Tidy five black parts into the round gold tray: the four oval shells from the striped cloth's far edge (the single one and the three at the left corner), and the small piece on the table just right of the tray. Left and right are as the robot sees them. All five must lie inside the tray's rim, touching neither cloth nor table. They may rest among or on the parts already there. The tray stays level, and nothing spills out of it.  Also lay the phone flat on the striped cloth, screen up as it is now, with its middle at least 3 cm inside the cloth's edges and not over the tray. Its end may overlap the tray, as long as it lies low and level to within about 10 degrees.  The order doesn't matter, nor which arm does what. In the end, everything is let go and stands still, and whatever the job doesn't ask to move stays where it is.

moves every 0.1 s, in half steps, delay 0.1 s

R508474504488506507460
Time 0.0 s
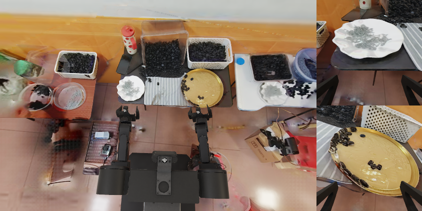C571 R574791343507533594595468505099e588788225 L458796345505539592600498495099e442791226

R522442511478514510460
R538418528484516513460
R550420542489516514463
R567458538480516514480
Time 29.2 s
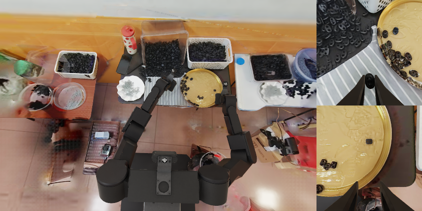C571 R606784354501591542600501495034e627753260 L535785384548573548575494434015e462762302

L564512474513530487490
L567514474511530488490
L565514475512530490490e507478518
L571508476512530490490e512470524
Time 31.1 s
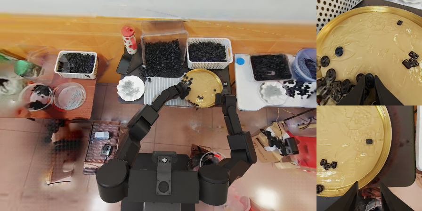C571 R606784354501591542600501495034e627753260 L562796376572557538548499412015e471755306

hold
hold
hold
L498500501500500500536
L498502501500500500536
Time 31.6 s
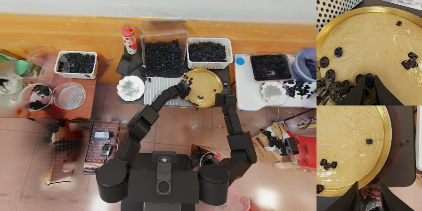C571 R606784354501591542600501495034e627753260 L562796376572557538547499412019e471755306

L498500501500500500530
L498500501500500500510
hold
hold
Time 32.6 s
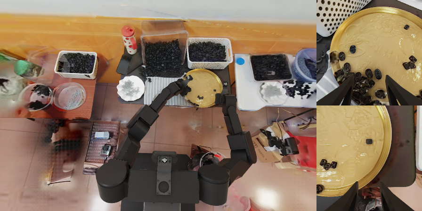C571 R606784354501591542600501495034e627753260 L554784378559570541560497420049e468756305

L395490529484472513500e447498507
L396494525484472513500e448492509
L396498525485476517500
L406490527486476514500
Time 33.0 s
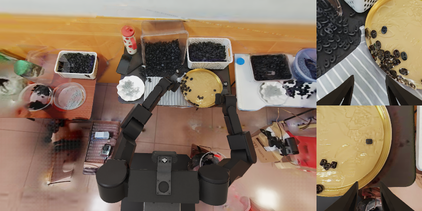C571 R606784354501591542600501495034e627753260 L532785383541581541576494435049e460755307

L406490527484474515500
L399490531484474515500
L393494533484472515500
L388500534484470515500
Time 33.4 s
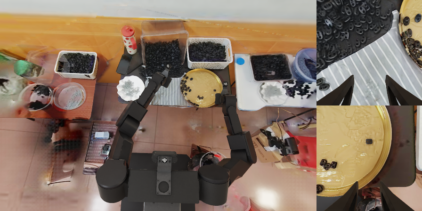C571 R606784354501591542600501495034e627753260 L515783388525589537586497450049e454752309

L389508531483470517500
L396524528486480511500
L406534527494490505500e457480507
L436556513494494502500e469494500
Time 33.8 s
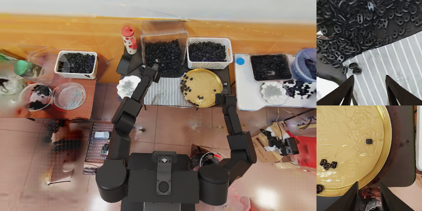C571 R606784354501591542600501495034e627753260 L497785394516593533592498462049e449747311

L460570504495496507500
L495550494
L508528488
L508514491
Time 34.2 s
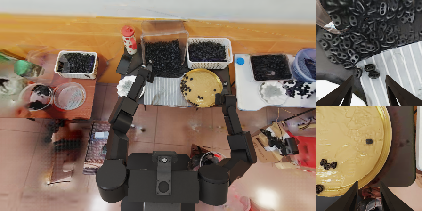C571 R606784354501591542600501495034e627753260 L491791396513594533593500464049e446747311

L504514492
L504514492
L504514492
L502512493
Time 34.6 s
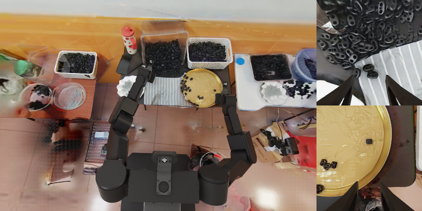C571 R606784354501591542600501495034e627753260 L492792395513594532593500464049e446747311

L500506497
hold
hold
hold
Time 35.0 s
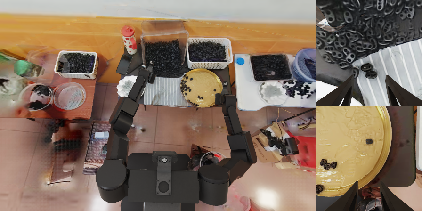C571 R606784354501591542600501495034e627753260 L492793395513594532593500464049e447747311

hold
L501516494500500500487
L501532489500500500487
L501540489500500500492
L501536492
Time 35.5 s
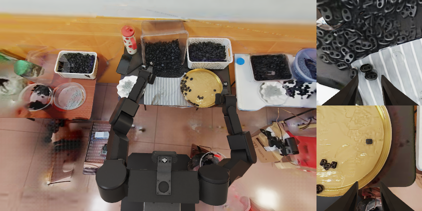C571 R606784354501591542600501495034e627753260 L492798394513594532593500463035e447749310

L500516497
L502504499
hold
hold
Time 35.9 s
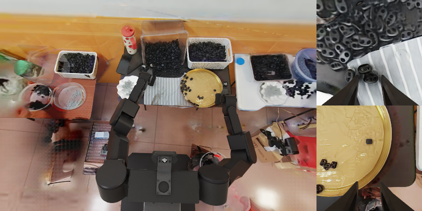C571 R606784354501591542600501495034e627753260 L492800393512594532593500464035e447750309

L503502500500500500465
L501504502500500500465
L501504502500500500479
L498502501500500500478
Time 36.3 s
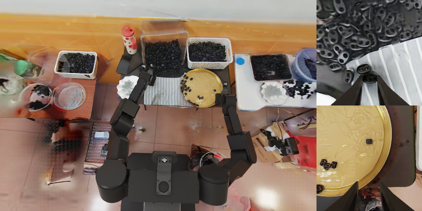C571 R606784354501591542600501495034e627753260 L492800393513594532593500464023e447750309

L513466497506510495478
L528430493513520487490
L566422483522528480490
L583434479525528480490
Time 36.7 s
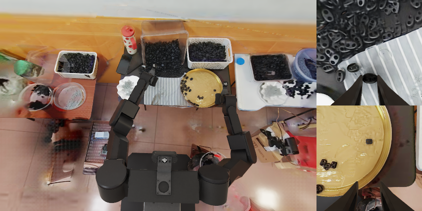C571 R606784354501591542600501495034e627753260 L499792392522591536588498452023e446752308

L606464465522530477490
L613480462521530478490
L621486458521530478490
L620488457520532481490
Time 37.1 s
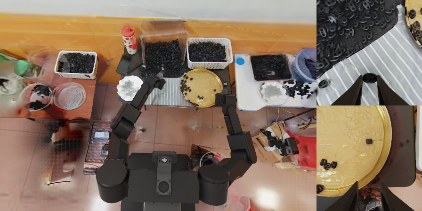C571 R606784354501591542600501495034e627753260 L520788385542580543576495435023e449756305

L617492457519532482490
L612492460519530482490
L611496462519528482490
L608502461517528483490
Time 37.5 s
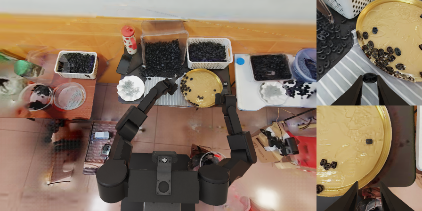C571 R606784354501591542600501495034e627753260 L544786378562565543559497419023e456759304

L599522463513524487490
L590532468509518492490
L562552478503508497490
L540562488
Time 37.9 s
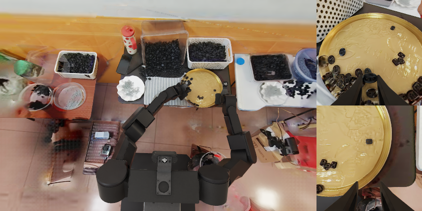C571 R606784354501591542600501495034e627753260 L563790370573556539547500412023e465758304

L510548500
L496528501497498505490
L493504503
L495498504
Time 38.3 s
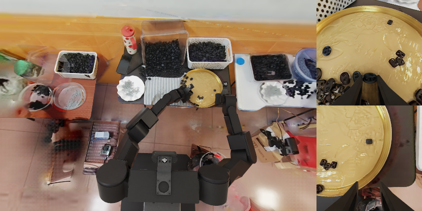C571 R606784354501591542600501495034e627753260 L565796370572557538547500412023e469758304

L497498503
L495498504
L497498503
hold
L498498501500500500520
L498498501500500500520
L500498503500500500518
hold
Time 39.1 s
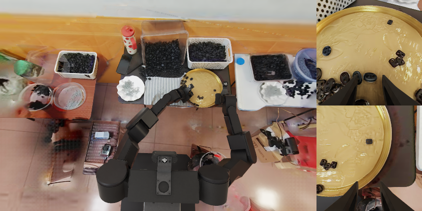C571 R606784354501591542600501495034e627753260 L565796370572557538547500412040e469758304

hold
hold
hold
L487464506495492504500
L470430511490484510500
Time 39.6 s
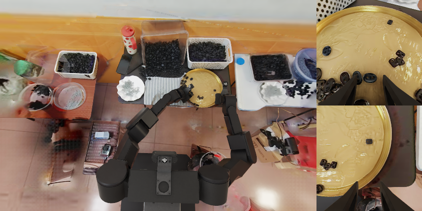C571 R606784354501591542600501495034e627753260 L563797370568562538549500413040e468758304

L445410524491482505500
L418426536491482505500
L387458551490478510500
L378472556489476512500
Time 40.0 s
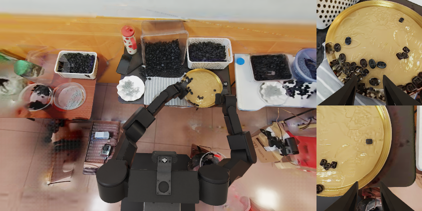C571 R606784354501591542600501495034e627753260 L548787374557571540560497420040e462758305

L385480549489478512500e440480515
L390480548490480510500e445476514
L385484549491480515500
L386488547489478512500
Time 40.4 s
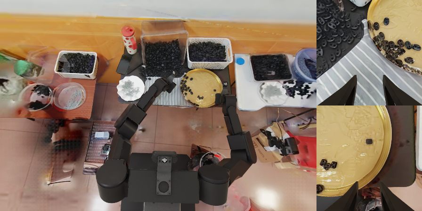C571 R606784354501591542600501495034e627753260 L529786382545579541570497429040e452755307

L386490547488478510500
L380492552487476513500
L375496553486476514500
L377498548484476513500
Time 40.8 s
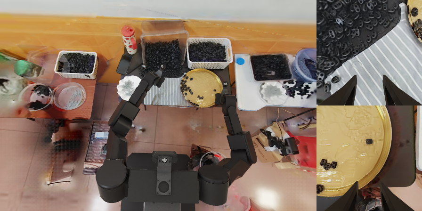C571 R606784354501591542600501495034e627753260 L505785391529588538580499440040e444749309

L384512545489482509500
L396530541494488502500
L434552523496492501500
L465562508496494501500
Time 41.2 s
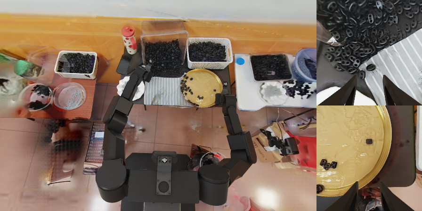C571 R606784354501591542600501495034e627753260 L487789398522590537585501447040e439744311

L490540500
L500520497
L505510496
L505506496
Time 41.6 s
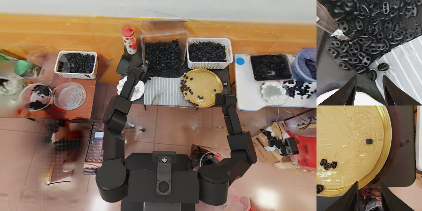C571 R606784354501591542600501495034e627753260 L485793399522590537585500448040e438744311

L505508496
L505506496
L505506496
L503506497
L500506497
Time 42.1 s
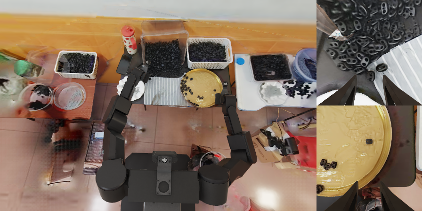C571 R606784354501591542600501495034e627753260 L485793398522590537585500448040e439744311

L499504498
hold
hold
hold
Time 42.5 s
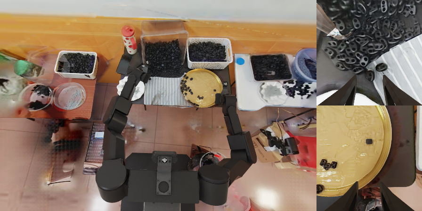C571 R606784354501591542600501495034e627753260 L485794398522591536585500448040e439745311

L500514500500498500487
L502530499500498500487
L502536496497500500492
L501534494
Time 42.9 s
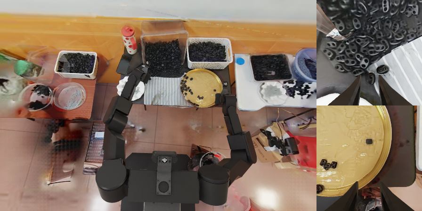C571 R606784354501591542600501495034e627753260 L486796399522590537585500448027e440745311

L499516498
L499504498
hold
hold
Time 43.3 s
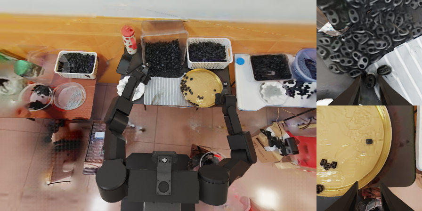C571 R606784354501591542600501495034e627753260 L485800398522591536585500448027e440745311

L503500500500500500473
L503500500500500500473
L516466495505508493487
L530430489510514490487
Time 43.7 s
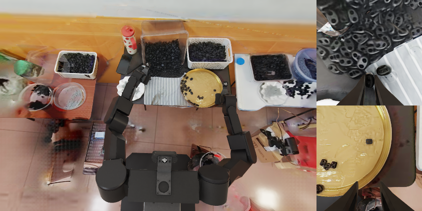C571 R606784354501591542600501495034e627753260 L486799397523591535585500447014e440746310

L568422479517518483487
L588428475520518481490
L611460459516522479490
L620476454515522480490
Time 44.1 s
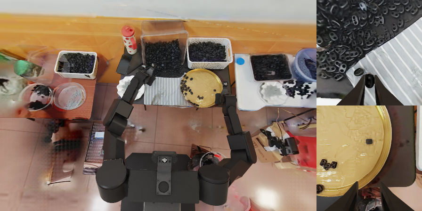C571 R606784354501591542600501495034e627753260 L501790392535584540577498436014e440750308

L624482453515522480490
L623484454516522482490
L617490454516520485490
L616492449514520486490
